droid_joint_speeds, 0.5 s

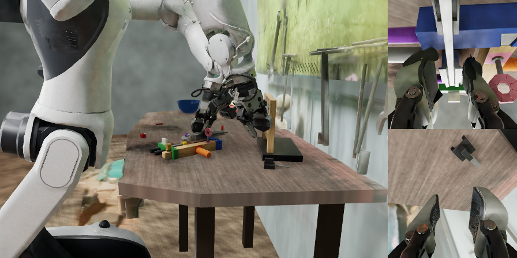R joints 43 -81 -82 -98 -37 -11 5, 482 -223 113, 33 5 -94, 80 51 30, 33. L joints -6 -82 35 -71 -96 53 -23, 358 22 50, -27 -13 -95, 46 -89 -1, 23. Camera 214 -1083 336, 10 97 -24, 99 -11 0

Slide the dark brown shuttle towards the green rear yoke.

[-0.41, -0.42, -0.15, 0.62, -0.86, -0.14, -0.49, 0.72, -0.17, -0.46, 0.46, 0.29, 0.46, -0.50, -0.81, 1.00]
